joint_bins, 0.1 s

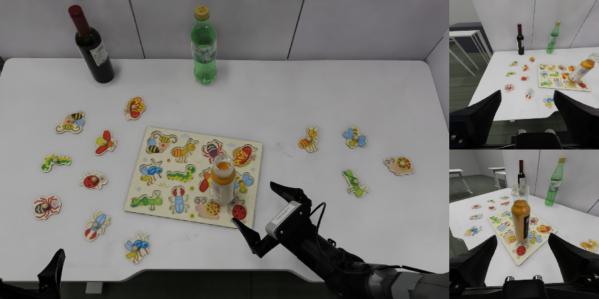R joints 47 90 -10 4 -52 -2, 234 -71 127, 67 66 -35, 70 -71 -1, 99. L joints -7 0 -28 4 63 -2, 109 307 238, 84 -2 -54, -3 -100 -2, 99. Camera 9 -3 847, 44 0 -90, 1 -100 1

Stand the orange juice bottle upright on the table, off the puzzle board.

127 137 121 125 126 129 255 128 128 128 128 128 128 255
